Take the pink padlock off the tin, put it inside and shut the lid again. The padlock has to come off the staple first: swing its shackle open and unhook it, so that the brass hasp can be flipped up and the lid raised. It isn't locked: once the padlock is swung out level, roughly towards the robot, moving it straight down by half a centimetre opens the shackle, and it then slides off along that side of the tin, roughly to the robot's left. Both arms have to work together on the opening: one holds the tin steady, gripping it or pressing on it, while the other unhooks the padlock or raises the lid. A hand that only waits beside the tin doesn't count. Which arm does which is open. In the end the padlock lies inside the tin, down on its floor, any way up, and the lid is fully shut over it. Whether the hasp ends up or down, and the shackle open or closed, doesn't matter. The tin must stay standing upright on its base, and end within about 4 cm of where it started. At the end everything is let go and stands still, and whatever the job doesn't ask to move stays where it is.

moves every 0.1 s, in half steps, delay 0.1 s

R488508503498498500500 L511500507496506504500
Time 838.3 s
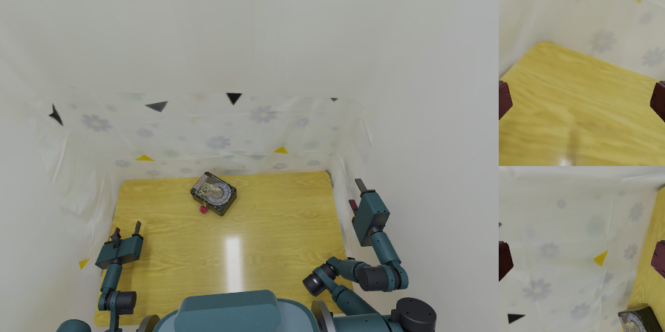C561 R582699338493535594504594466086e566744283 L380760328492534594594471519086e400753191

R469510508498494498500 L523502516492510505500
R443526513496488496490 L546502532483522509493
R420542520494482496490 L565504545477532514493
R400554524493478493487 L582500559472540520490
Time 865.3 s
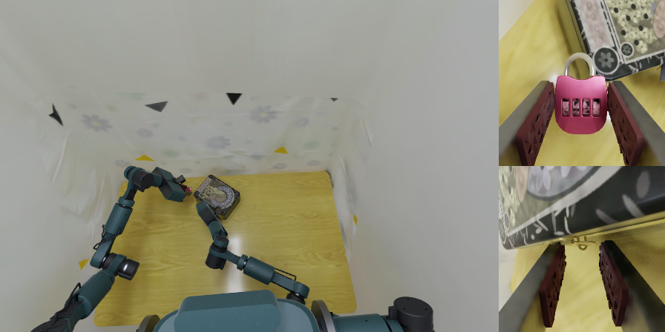C561 R452780352467571563548570446020e535735264 L432769368547587516560483422031e382731289

R498496496472502520500
R498496496472502520500
R496492498474500518500e512498529
R496488498477500516500e512496531
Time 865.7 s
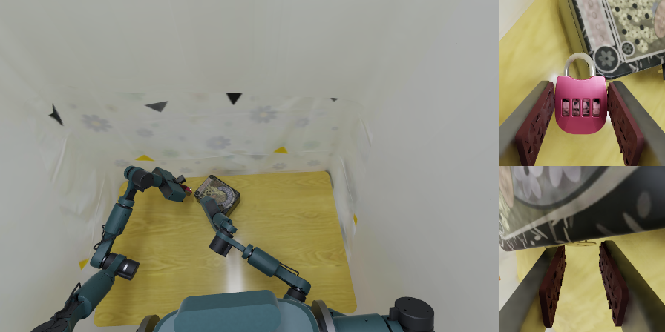C561 R451779351457577548538563433020e536734267 L432769368547587516560483422031e382731289

R500484500479500514500
R498478500479500514500
R500470500481500513500
R502464502485500511500
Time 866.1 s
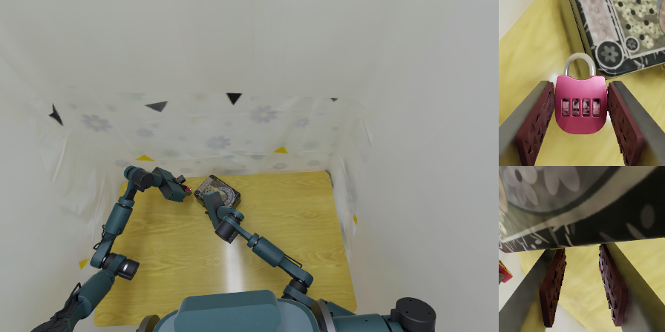C561 R451777351450579536533556424020e538734272 L432769368547587516560483422031e382731289

R502460506487500509500
R503458508489500507500
R505456510491500507500
R507456511489500507500
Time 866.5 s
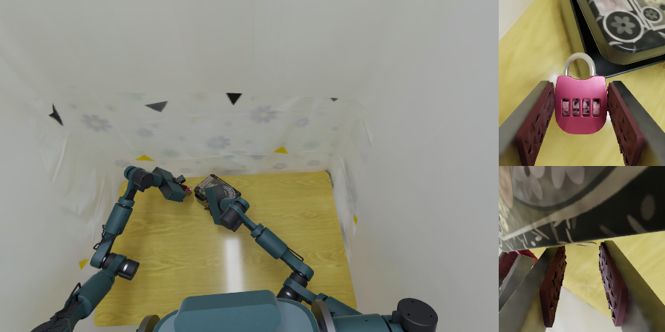C561 R452769352445578529529550418019e538731277 L432769368547587516560483422031e382731289

R509458513489498507500
R509460517491498507500
R511462519491500507500
R512462521489500507500
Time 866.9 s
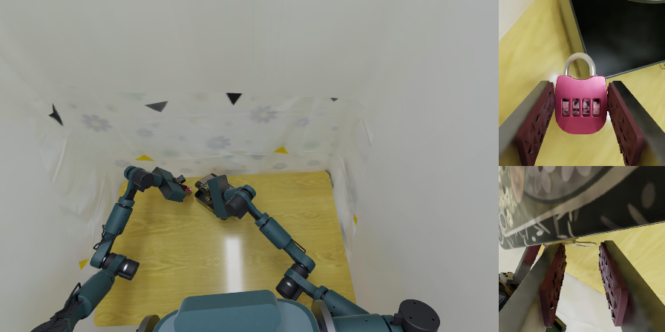C561 R455759356440577522526545414019e539728284 L432769368547587516560483422031e382731289

R514464523489500507500
R514464523491500507500
R512472521491498507500
R512476521492498505500
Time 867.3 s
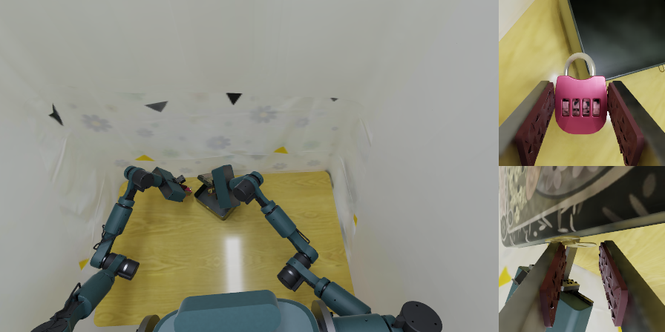C561 R458752361436575517524540411019e541724291 L432769368547587516560483422031e382731289

R509482515494500504500
R503488508
R502494502
hold
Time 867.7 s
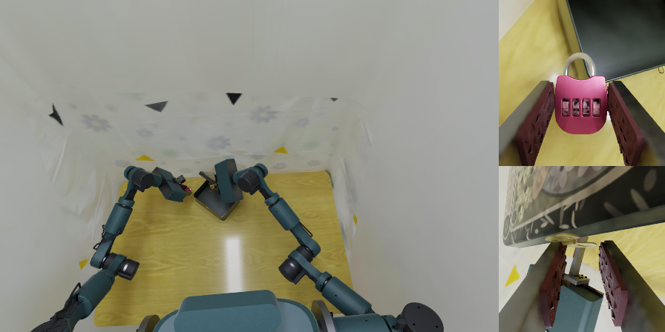C561 R460749364435575514523537410019e543721294 L432769368547587516560483422031e382731290

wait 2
L508500499
L516500499
L536502497
L553500494500502498490
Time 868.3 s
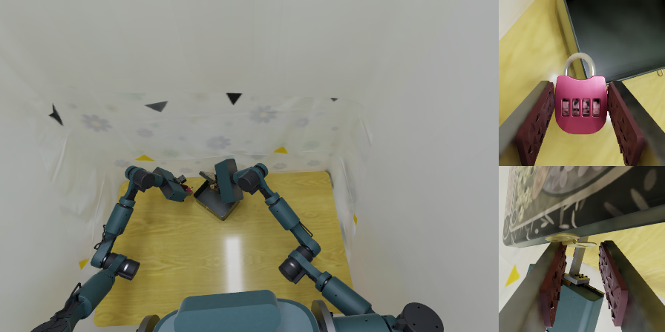C561 R460749364435575514523537410019e543721295 L433769368547587516560483422031e383731290

L559506495
L562512497500502502490
L552524498
L540534499498502502490
